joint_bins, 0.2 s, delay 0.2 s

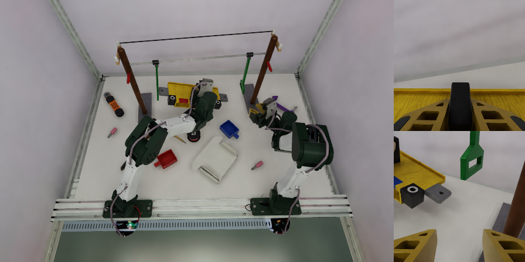R joints -9 104 31 64 -43 -5, 417 -256 120, 82 57 -12, 57 -82 -1, 37. L joints -44 126 87 20 -52 4, 501 4 166, 97 16 -19, 10 -95 -30, 16. Camera -172 10 950, 50 0 -87, -1 -100 -1

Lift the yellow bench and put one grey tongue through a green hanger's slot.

128 128 128 128 128 128 101 130 123 120 133 131 129 0
